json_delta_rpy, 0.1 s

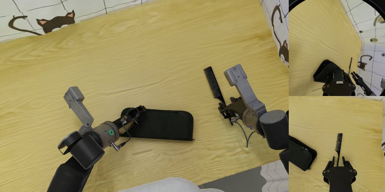R 291 -305 45, 49 7 -87, 15 -99 0, 31. L 329 -38 70, 31 -61 -73, 32 -66 68, 37. Camera 110 9 1078, 26 -8 -96, -29 -96 0

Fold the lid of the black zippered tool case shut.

{"right": {"grip": 0.47}, "left": {"position": {"x": 0.7, "y": 0.8, "z": -2.8}}}
